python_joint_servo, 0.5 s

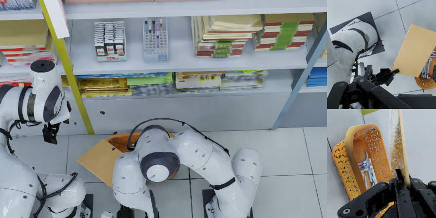R joints 67 54 39 -128 -93 78 -85, 97 103 -395, 95 9 -30, 31 -22 92, 6. L joints -7 -59 -4 -148 -1 79 100, 190 292 -2, -17 6 -98, 92 -34 -18, 88. Camera -415 -46 1306, 46 -2 -89, -4 -100 0
right.servo_j([1.172, 0.934, 0.682, -2.227, -1.630, 1.362, -1.481])
right.gripper.move(0.006)
left.servo_j([-0.115, -1.026, -0.064, -2.582, -0.024, 1.371, 1.741])
left.gripper.move(0.088)

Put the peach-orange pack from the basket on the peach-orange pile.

right.servo_j([0.884, 0.634, 0.872, -2.379, -1.620, 1.768, -1.458])
right.gripper.move(0.000)
